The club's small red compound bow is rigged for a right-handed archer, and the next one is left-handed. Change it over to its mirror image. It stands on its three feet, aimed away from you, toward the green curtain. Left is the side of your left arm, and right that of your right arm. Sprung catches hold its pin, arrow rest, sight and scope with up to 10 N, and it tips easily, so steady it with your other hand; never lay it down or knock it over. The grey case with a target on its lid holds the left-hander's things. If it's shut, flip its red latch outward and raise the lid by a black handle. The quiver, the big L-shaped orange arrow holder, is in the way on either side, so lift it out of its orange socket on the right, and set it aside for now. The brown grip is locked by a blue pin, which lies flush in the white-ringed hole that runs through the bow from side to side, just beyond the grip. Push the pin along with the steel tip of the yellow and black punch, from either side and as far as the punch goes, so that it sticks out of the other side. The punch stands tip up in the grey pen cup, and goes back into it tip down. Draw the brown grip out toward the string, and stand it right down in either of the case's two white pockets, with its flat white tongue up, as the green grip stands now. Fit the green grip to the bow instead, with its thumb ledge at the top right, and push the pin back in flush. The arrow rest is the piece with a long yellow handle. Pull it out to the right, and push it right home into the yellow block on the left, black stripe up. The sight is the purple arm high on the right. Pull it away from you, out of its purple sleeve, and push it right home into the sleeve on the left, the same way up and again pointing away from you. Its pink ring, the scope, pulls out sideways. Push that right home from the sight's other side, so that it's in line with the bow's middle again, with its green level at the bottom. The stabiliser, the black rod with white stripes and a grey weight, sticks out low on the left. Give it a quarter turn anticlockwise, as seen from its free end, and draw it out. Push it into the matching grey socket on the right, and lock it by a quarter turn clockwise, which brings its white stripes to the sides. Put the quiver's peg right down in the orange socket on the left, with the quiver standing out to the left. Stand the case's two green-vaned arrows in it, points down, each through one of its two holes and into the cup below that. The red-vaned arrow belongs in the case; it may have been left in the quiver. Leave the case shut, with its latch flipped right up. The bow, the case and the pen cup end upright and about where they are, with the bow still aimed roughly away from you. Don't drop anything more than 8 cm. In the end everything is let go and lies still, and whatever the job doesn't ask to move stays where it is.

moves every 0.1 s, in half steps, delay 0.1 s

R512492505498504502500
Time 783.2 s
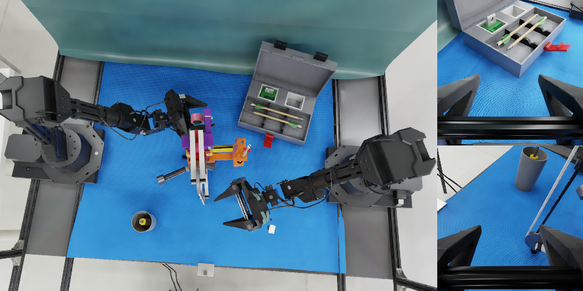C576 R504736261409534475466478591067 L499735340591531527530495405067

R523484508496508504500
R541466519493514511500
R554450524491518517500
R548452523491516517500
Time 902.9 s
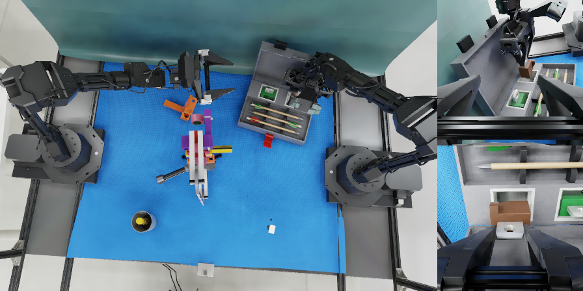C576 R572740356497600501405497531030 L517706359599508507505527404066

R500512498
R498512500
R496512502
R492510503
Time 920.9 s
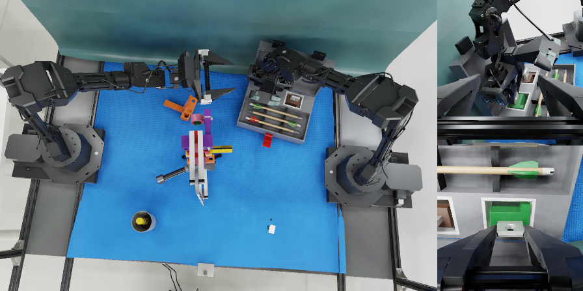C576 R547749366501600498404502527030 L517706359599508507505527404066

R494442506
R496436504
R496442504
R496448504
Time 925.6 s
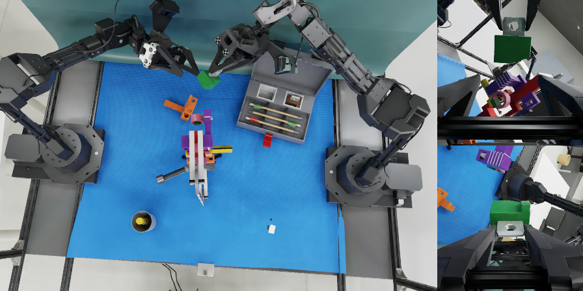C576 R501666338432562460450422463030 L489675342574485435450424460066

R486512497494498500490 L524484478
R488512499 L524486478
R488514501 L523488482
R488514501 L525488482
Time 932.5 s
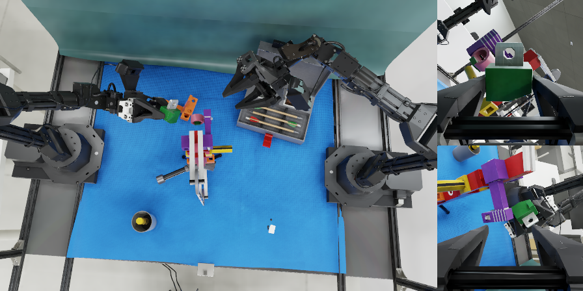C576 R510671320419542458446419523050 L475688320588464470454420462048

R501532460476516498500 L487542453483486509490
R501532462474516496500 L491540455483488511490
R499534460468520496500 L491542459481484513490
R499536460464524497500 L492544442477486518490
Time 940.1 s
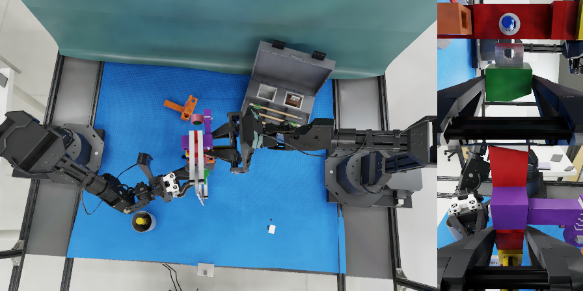C576 R493691301403525498498498600030 L494720288594503535504400498048

hold
L498500500500498502490
hold
L498498500
hold
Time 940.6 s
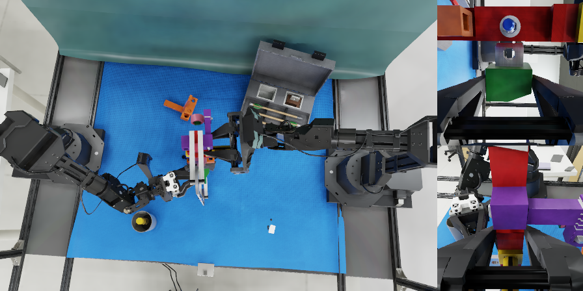C576 R494691301403525498498498600030 L493720289593503536504400499048

hold
hold
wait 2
L500500498500498504490
hold
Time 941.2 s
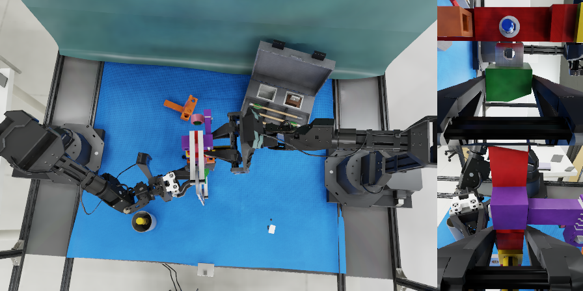C576 R494691301403525498498498600030 L493720289593504536505400498048

L502498502
L504496504
L505496508
L503498508
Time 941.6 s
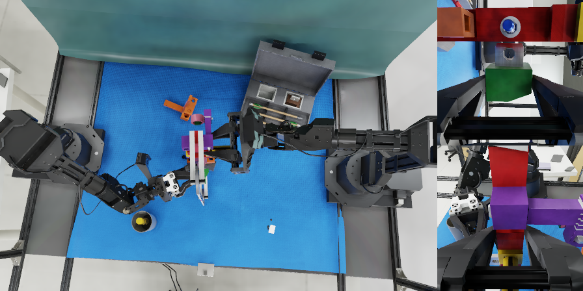C576 R494691301403525498498498600030 L493721289593505536507400498048

L503498512
L501500516
L500500522
L500502526
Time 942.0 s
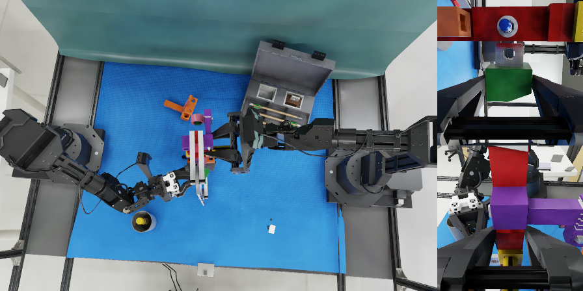C576 R494691301403525498498498600030 L493720289593505536506400498048

L500502528
L498504528
L498502530
L499502536498494502490
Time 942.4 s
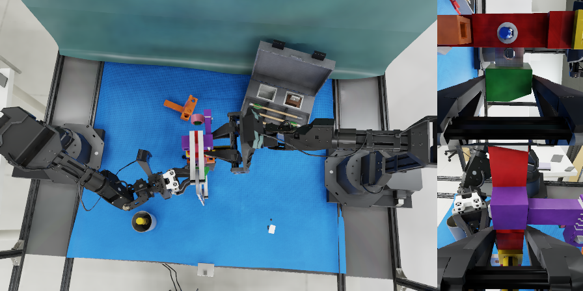C576 R494691301403525498498498600030 L493720290594505534506400498048

L499502542498492502490
L499502544498492500490
L499502544498490500490
L499502542500488500490
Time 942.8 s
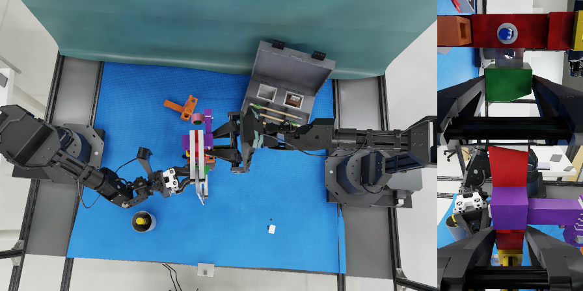C576 R494691301403525499498498600030 L493720290595505532506400498048

L499502540500488500490
R498502496 L499502540500488500490
R498502496 L499500540498488500490
R498502496 L499502540500488500490
R500502494 L499502536500490500490
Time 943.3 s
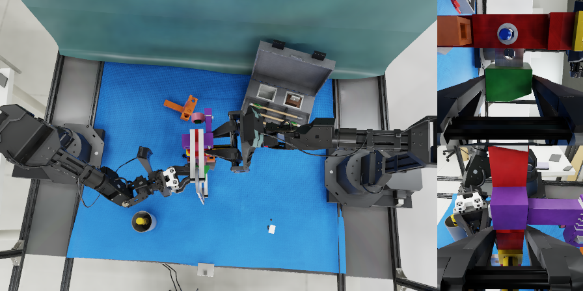C576 R494691302403525499499498600030 L493720291594505533506400498048

R497500492 L498502528500492500490
R497500492 L498500504
R497500492 L498502494
R499500492 L498502494
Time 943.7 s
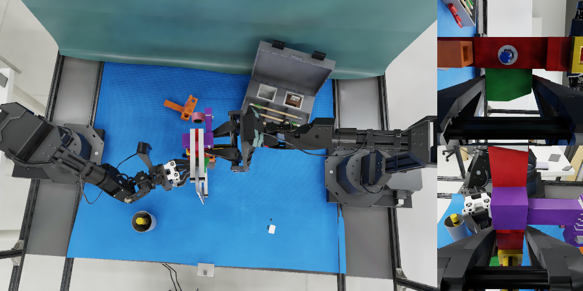C576 R494691302403525499499498600030 L493720296593505537506400498048

R497500492 L498502496
R497500492 L500500494498500500516
R499500492 L500500494500500500516
R497500492 L500502494500502500514
R497500492 L501502492
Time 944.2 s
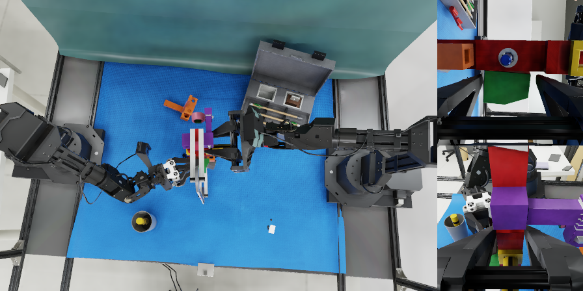C576 R494691302403525499499498600030 L493720297592505539506400499062

R499500492 L501502492
R499500492 L501502492
R497502492 L502502496
R499500492 L483502489
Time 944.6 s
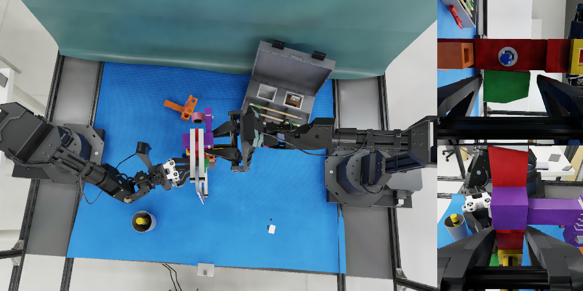C576 R494691302403525499499498600030 L493720297592505538506400499063

R499500492 L467500484
R497502492 L444496474
R497500492 L430492471
R499500492 L446494480
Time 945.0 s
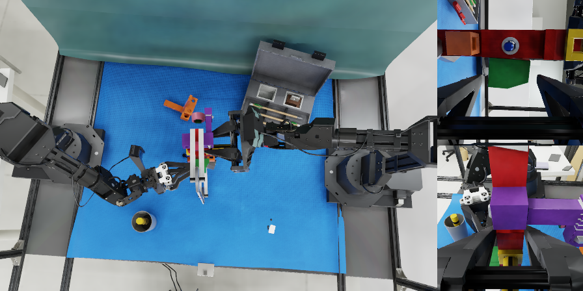C576 R494691302403525499499498600030 L486720293593506537506400499063

R498502494 L457496487
R498500494 L459498493
R500502494 L471500494504498502460
R498500494 L484500495504498502460
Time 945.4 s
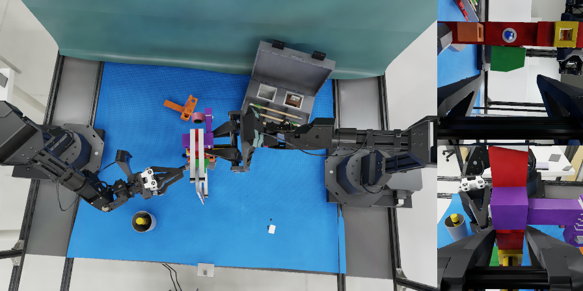C576 R494691302403525499499498600030 L478719290593505537506400500056

R498500494 L494502504502498502460
R500500494 L498500504502498500470
R498500494 L500500506502498500482
R500502494
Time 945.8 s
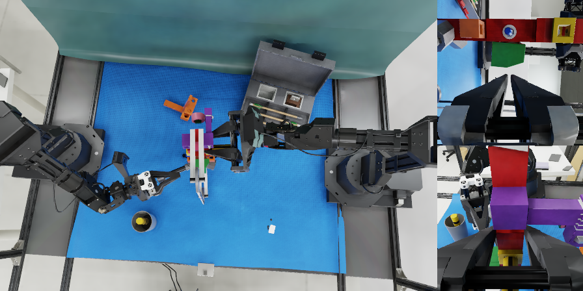C576 R494691301403525499499498600030 L477719289593505537506400500001

R500502494 L500502504
R498500494
R498500494
R500502494
R500502494
R498500494 L501502508506506502500
R498500496 L501504516512510503500
R500502494 L504502528518518503500
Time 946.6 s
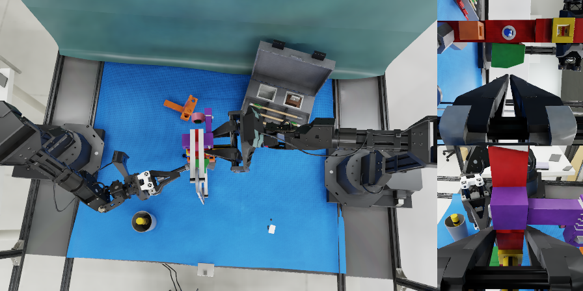C576 R494691301403525499499498600030 L477720290593505535506400497000

R500502496 L504500534522524502500
R498500494 L505498538526528502500
R498500494 L504498534524528502500
R500502496 L502498524516520501500
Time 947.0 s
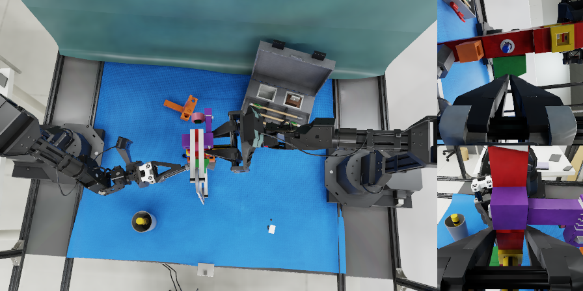C576 R494691301403525499499498600030 L478720296597502523507402481000

R500500496 L501500518512516501500
R498500496 L501500514510516501500
R498502496 L501500518510514501500
L501498518510512499500
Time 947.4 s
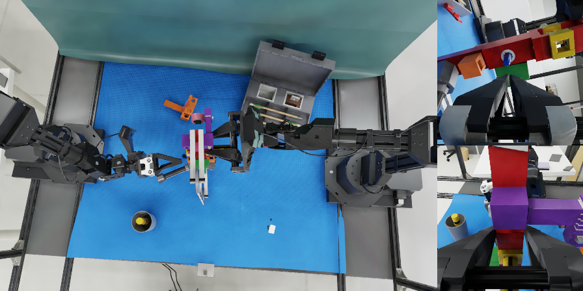C576 R494691301403525499498498600030 L479720300599501513505405470000

L501500510506508500500
L501500510504510502500
L501500510506512502500
L501500514506508502500
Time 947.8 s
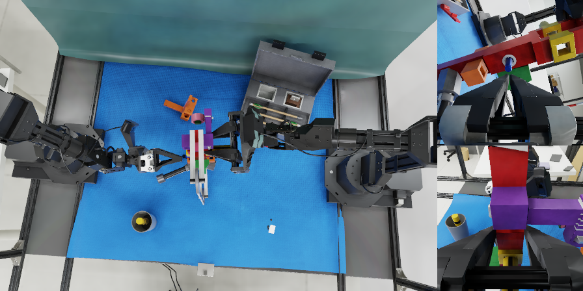C576 R494691301403525499498498600030 L479720301600501506503407465000

L501500508
hold
hold
hold
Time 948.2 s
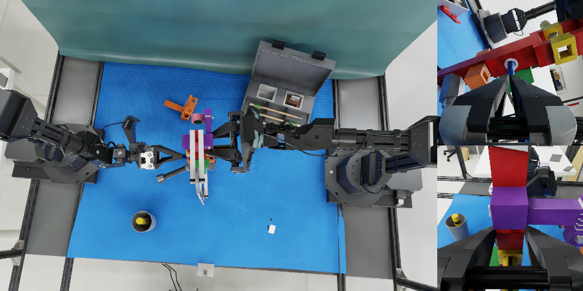C576 R494691301403525499498498600030 L479720303600502503503408462000

hold
hold
hold
hold
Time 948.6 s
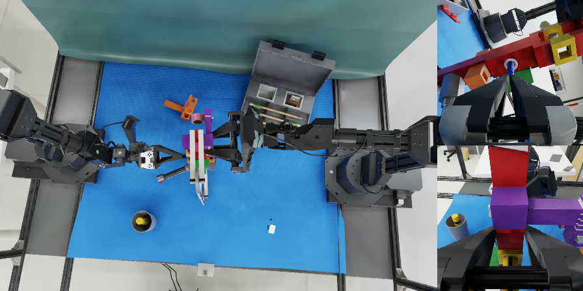C576 R494691301403525499498498600030 L479720303600502504503407462000

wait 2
L504498498498500498500
L506498496
L508498495
L512500495
